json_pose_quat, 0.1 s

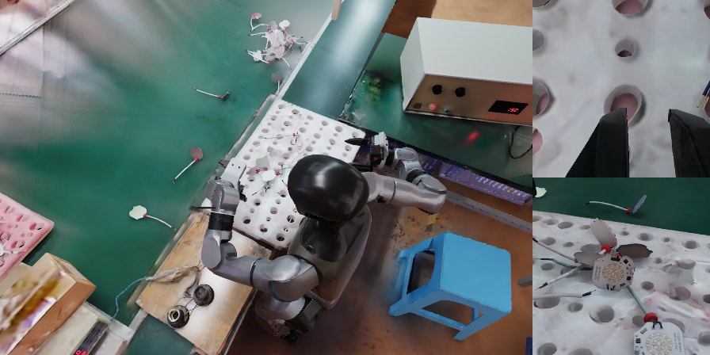R 82 -306 179, 90 43 -3, 43 -90 0, 82. L 305 -49 114, 11 -58 -81, -98 -19 0, 14. Camera -50 303 983, 30 -42 -86, -81 -58 0
{"right": {"position": [0.082, -0.306, 0.179], "rotation": [0.156, -0.701, -0.158, -0.678], "gripper": 0.082}, "left": {"position": [0.305, -0.049, 0.114], "rotation": [0.195, 0.733, -0.606, 0.239], "gripper": 0.014}}

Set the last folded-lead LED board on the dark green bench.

{"left": {"position": [0.293, -0.059, 0.121], "rotation": [0.206, 0.713, -0.631, 0.228], "gripper": 0.013}}
